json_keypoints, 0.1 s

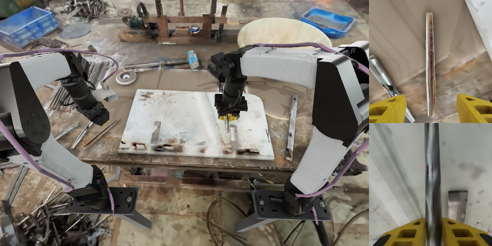R 272 -115 75, -1 -1 -100, -7 -100 1, 14. L 258 351 81, -1 1 -100, -57 -82 -1, 46. Camera -124 8 607, 57 4 -82, 3 -100 -3
{"right": {"points": [273.1, -113.7, 194.8, 273.0, -98.5, 74.6, 270.6, -132.2, 75.1]}, "left": {"points": [259.1, 349.9, 200.9, 239.7, 323.9, 80.7, 277.0, 378.5, 81.1]}}

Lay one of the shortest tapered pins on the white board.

{"right": {"points": [273.9, -108.9, 194.8, 275.2, -98.4, 74.8, 274.2, -118.4, 74.7]}, "left": {"points": [260.7, 351.3, 204.3, 241.6, 325.1, 84.1, 279.3, 379.5, 84.5]}}
